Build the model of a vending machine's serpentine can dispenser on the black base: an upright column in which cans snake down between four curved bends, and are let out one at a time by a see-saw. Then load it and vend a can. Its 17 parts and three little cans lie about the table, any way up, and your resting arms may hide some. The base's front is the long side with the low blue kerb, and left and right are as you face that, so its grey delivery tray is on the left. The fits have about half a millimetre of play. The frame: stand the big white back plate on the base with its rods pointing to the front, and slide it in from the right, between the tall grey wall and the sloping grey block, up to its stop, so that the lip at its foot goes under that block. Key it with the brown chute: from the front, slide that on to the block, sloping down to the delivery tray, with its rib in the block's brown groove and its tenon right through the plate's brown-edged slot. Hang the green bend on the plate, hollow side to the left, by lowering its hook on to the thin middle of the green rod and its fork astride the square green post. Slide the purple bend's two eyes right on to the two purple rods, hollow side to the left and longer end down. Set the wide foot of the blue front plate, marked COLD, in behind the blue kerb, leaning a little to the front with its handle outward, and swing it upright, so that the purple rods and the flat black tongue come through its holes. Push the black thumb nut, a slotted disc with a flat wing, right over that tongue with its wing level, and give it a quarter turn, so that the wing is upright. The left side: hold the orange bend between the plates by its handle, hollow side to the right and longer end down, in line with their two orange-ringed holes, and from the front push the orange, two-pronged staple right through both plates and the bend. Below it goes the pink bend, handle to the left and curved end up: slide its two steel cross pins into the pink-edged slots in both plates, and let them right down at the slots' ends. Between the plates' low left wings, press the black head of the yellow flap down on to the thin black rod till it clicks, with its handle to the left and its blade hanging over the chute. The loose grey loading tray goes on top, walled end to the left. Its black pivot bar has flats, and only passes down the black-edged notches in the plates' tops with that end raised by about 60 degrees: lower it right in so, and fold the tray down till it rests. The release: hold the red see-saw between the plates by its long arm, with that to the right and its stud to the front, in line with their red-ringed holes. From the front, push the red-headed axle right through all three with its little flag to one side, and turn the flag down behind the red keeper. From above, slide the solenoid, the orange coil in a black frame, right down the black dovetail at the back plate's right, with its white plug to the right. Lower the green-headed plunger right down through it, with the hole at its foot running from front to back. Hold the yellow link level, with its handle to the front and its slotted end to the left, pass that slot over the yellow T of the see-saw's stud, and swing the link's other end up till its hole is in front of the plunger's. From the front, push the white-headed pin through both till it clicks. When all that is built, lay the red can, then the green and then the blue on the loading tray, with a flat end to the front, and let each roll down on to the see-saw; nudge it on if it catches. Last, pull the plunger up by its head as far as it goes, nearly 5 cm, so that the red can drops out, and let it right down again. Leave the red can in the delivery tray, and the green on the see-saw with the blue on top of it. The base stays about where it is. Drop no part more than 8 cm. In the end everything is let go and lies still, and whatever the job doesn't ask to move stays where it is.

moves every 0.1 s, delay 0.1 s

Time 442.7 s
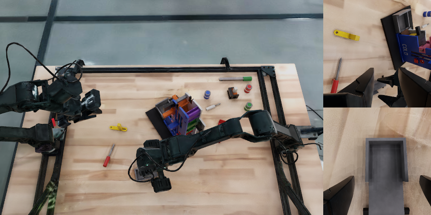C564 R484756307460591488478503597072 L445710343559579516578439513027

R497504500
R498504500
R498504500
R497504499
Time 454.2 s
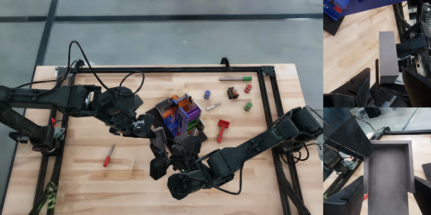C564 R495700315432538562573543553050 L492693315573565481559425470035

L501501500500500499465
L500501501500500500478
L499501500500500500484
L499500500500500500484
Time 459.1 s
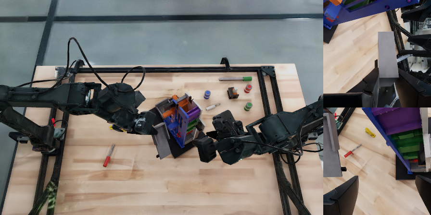C564 R529699318435570529572546551063 L494689317577562483554423465017

R509502501497498499500 L503491503503501498490
R508503500498498499500 L504491503503501498490
R510503500497498499500 L504489505504501497490
R512504500496497498500 L505487506505501496490
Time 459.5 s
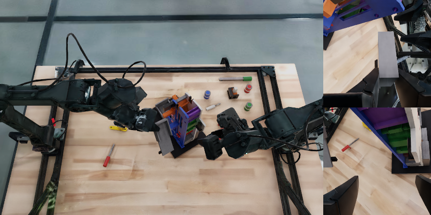C564 R534700318436573524572547551063 L496685319578560484551424461017

R512505500496497498500 L505486506505501496490
R512504500496497498500 L505487506504502497490
R512504500495497498500 L505487507504501497490
R512504500495497498500 L505488506505501497490
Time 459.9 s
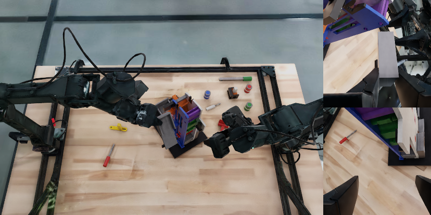C564 R539701318437576517571548551063 L498680322581557487547424456017

R513505499496497498500 L505488506505501497490
R514505499496497499500 L505488508506501498490
R514505498495497499500 L505488509506501497490
R514505498495497498500 L505488508506501497490
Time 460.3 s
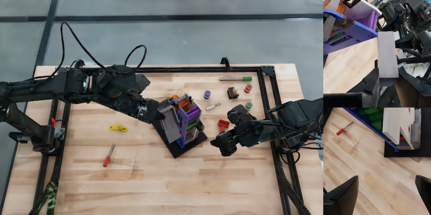C564 R544703318438578509570550551063 L500675324583555489543425449017

R513505498495497498500 L505489508505501498490
R514505498496497499500 L505487509505501497490
R510504499497498499500 L503491506504501498490
R509503498497497499500 L504494507505500499490
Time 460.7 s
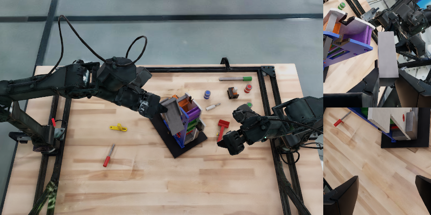C564 R549705317440580502570551550063 L502670328585553492540428444017

R512505497496497499500 L505494510506500499490
R514506497495497499500 L505493512507501499490
R514506497495497499500 L506493513507501499490
R513506497495496498500 L506493512507501499490
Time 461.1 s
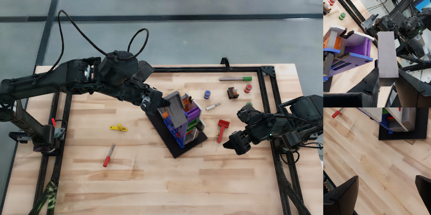C564 R554706316441580496569553549063 L504668332585552496539432438017

R512505497495497498500 L505494511506500499490
R510504498496498499500 L504496511506500500490
R507503497497498500500 L504499510505500501490
R506503498 L504501510505500501490
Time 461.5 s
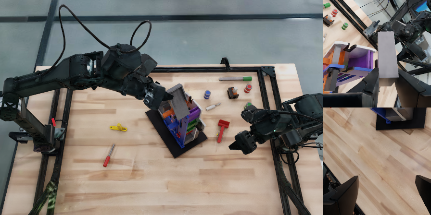C564 R559708315443581489568555549063 L506666337585552499538437432017

R506503498498498500500 L504501509504500500490
R505502498 L504501508504500501490
R505502499498499499500 L503500507503501501490
R505502499 L502499506503501500490
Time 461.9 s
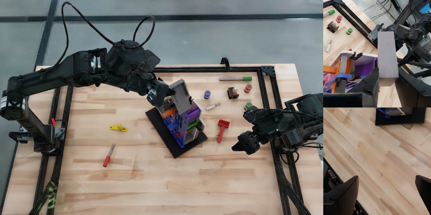C564 R561709314443581485567556549063 L508666341585553502539441429017

R504501500499499500500 L502500506503500500490
R503501499 L502500505
R502501499499499500500 L502500504502500500490
R502501499 L502499504
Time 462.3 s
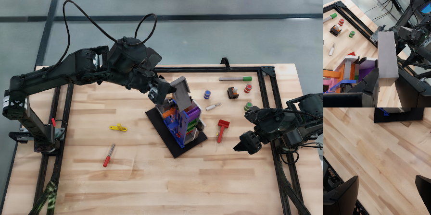C564 R562710314443581484567557548063 L508667343585553504538444427017

L502500504502500501490
L502500505502500501490
L501501505503500501490
L501500505
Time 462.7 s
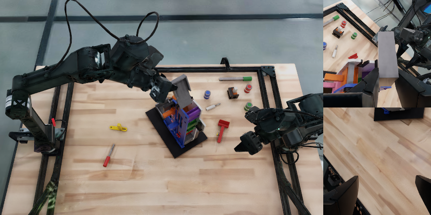C564 R563710314444581483567557548063 L509667345584554505539446425017

L502500505502500500490
L502500505502500500490
L502500504502500500490
L501500504502501501490
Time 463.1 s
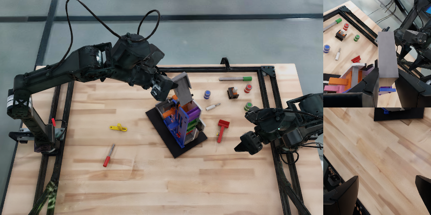C564 R563710314444581483567557549063 L510667347584554506539448424017

L501501502
hold
hold
hold
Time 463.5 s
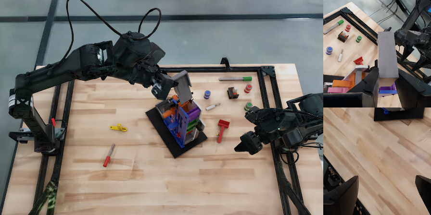C564 R563710314444581483566557549063 L510667348583555507539450423017

hold
L501501499
L501503499501500499490
L501505499501501498490
L500504499
L499504498
L498503499
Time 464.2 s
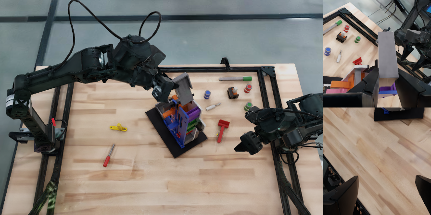C564 R563710314444581483566557549063 L510669347584553507538450422017

L498503499
L498503499
L500502500499500502490
L502502501498500504490
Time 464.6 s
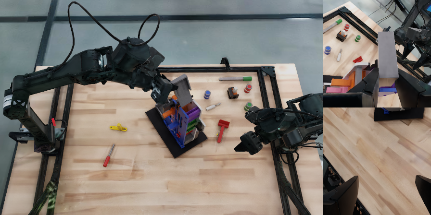C564 R563710314444581483566557549063 L510670347584554507538450422017

L503501502498500504490
L503504502498500503490
L502503502
L501504501
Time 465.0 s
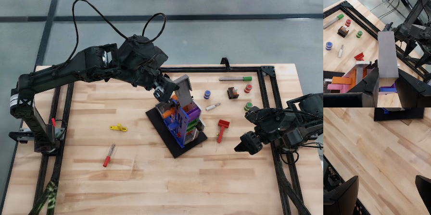C564 R563710314444581483566557549063 L511672347581558505540450423017

L500503500
L500505500
L500504500
L500504501
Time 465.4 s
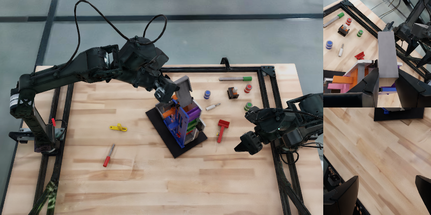C564 R563710314444581483566557549063 L511674348581558505540450423017

L500504500
L500504500
L499503500
L499503500
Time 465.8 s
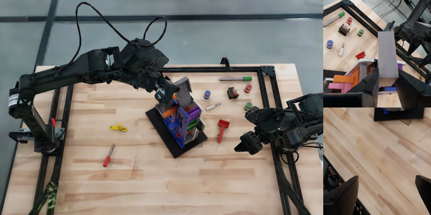C564 R563710314444581483566557549063 L511675348581558505541450423017

L500504500
L500504500
L500503500
L500504500
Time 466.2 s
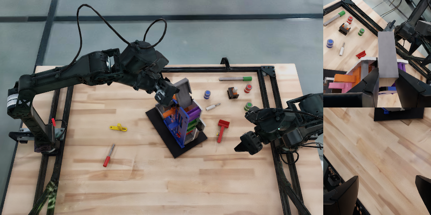C564 R563710314444581483566557549063 L511677348581558505541450423017

L500504500
L500504500
L500504500
L500503500
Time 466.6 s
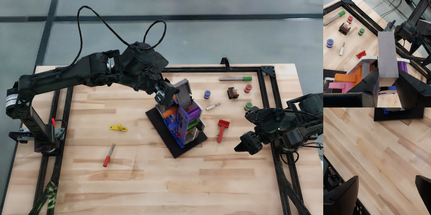C564 R563710314444581483566557549063 L511678348582557505540450423017

L500502500
L499503500
L499503500
L500502500
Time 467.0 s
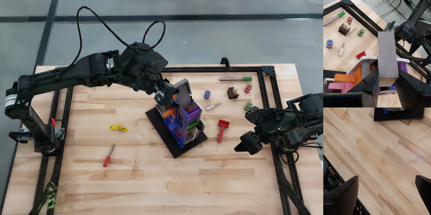C564 R563710314444581483566557549063 L511678348582557505540450423017

L500500500
hold
hold
hold
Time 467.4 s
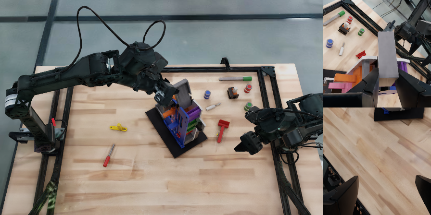C564 R563710314444581483566557549063 L511678348582557505540450423017

hold
L499501502497500498490
L499502503494500497490
L499503503493500497490
L498502504493500497490
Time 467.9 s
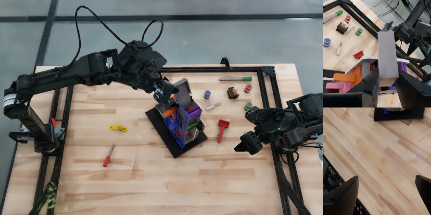C564 R563710314444581483566557549063 L511678349583555503539445426017

L498502504494501497490
L498502503494501497490
L498502503494500496490
L498502502493500496490
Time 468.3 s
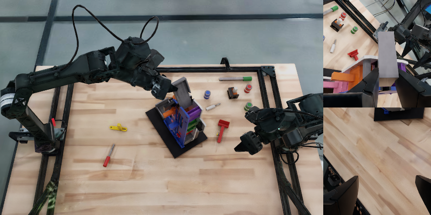C564 R563710314444581483566557549063 L510679350586551497536437431017

L498502503494501496490
L498503503494501496490
L498501502496500498490
L498501502496500498490
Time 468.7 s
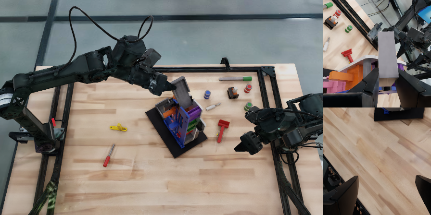C564 R563710314444581483566557549063 L509680351588546493532429437017

L498502502495500497490
L498504503494500496490
L498503503494500496490
L498502502494501496490
